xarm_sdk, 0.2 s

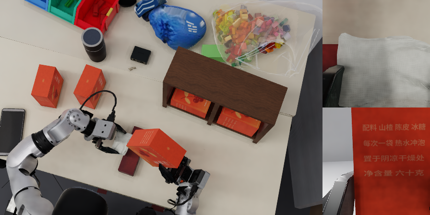R 250 -129 241, 21 54 82, 97 -19 -13, 49. L 278 20 97, -4 -82 -57, -100 4 2, 55. Camera 42 -174 1392, 28 8 -96, 30 -95 0
right.set_servo_cartesian([250.1, -128.8, 240.7, -8.8, -34.1, -95.8])
right.set_gripper_position(506)
left.set_servo_cartesian([278.0, 20.0, 97.1, 178.4, -55.5, -90.9])
left.set_gripper_position(576)

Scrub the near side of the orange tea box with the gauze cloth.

right.set_servo_cartesian([250.5, -123.4, 240.6, -8.4, -34.2, -95.7])
right.set_gripper_position(69)
left.set_servo_cartesian([275.7, 32.0, 136.7, 174.2, -63.7, -85.2])
left.set_gripper_position(153)
